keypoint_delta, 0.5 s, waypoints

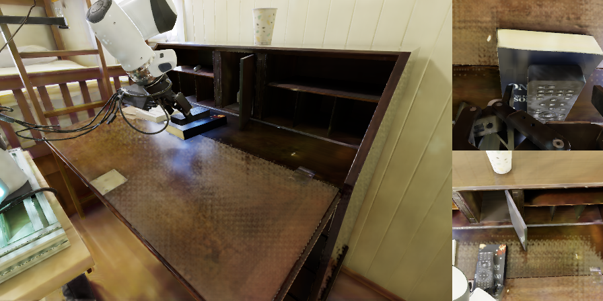R -149 240 692, 35 84 42, -77 0 63, 88. Camera 285, 0 47 88, 100 1 0

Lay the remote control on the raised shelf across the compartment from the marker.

R499500501496500504503500498
